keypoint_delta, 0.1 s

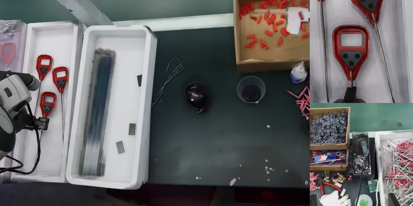R 423 582 77, 2 87 49, 100 2 -6, 89. L -519 876 150, 1 100 0, 99 -1 -17, 3. Camera 985, -25 95 21, 97 25 0

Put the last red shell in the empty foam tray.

L500503500492501502501500501
